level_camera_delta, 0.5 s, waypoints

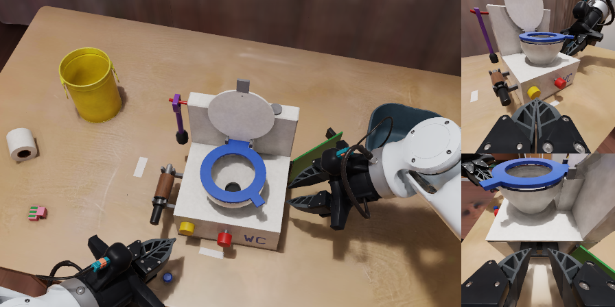R 109 739 357, -73 67 12, 17 0 99, 26. L -100 733 266, 62 42 66, 73 0 -68, 0. Camera 809, 0 86 51, 100 0 0

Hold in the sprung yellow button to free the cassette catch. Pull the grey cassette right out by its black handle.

R487513503500500500501 L511507510500500500500
